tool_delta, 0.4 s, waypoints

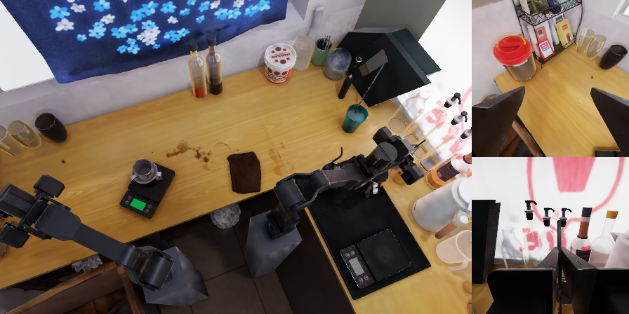R 557 894 460, 90 7 43, 43 0 -90, 2. L -573 852 255, -72 62 31, 40 1 91, 86. Camera 1143, 0 90 43, 100 0 0

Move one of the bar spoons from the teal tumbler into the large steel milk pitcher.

R493500501500500500498 L500500500
